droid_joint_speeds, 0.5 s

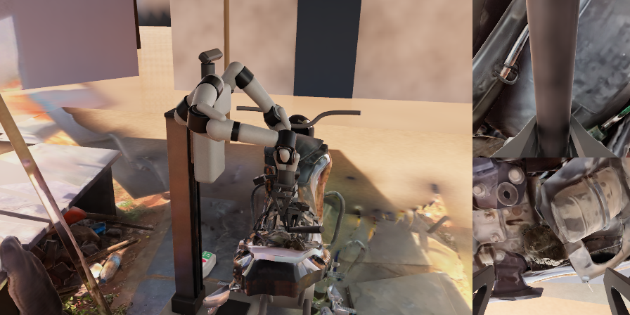R joints -45 69 -40 -95 -55 -75 -57, 435 -363 1021, 0 -17 -99, 0 99 -17, 89. L joints -45 5 -94 -58 75 17 -4, 418 -108 795, 10 -56 -82, -76 -57 30, 24. Torso joints 720. Base. Camera 667 -1637 1674, -28 90 -34, 95 30 0

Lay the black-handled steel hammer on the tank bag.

[0.00, 0.00, 0.00, 0.00, 0.00, 0.00, 0.00, 0.00, -0.07, 0.04, 0.00, -0.10, 0.05, 0.04, 0.04, 0.89, 0.000, 0.000, 0.000, 0.002]
